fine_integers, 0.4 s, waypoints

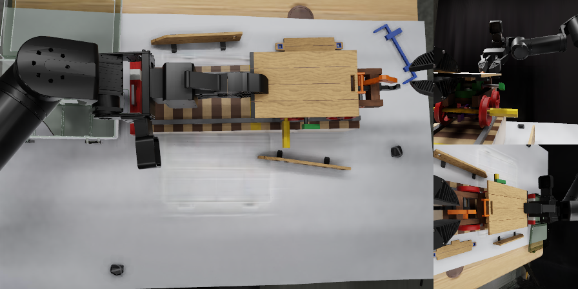R 430 -351 180, 1 81 -59, 100 0 0, 18. L 421 -120 143, 0 -99 12, 1 -12 -99, 4. Camera 295 -1 699, 7 -10 -99, -1 -100 9
42959,-35095,18035,-16568,-16528,-8512,1811,42050,-12022,14253,105,20717,-23472,403

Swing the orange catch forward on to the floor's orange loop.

42773,-33693,17035,-16518,-16551,-8628,1938,41954,-12025,14257,87,20743,-23439,0
